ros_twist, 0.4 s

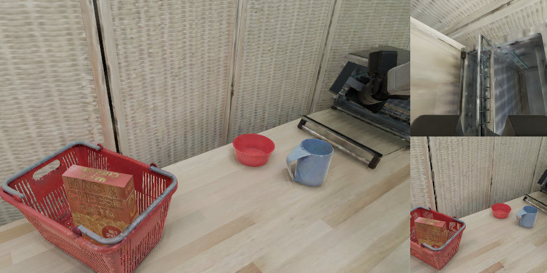R 419 -423 115, 58 -65 -48, 0 -60 80, 11. Camera 4 465 497, 72 -47 -51, -55 -84 1

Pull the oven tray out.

twist: {linear: {x: 0.002, y: 0.094, z: 0.000}, angular: {x: 0.01, y: 0.02, z: 0.01}}
gripper: {position: 0.005}
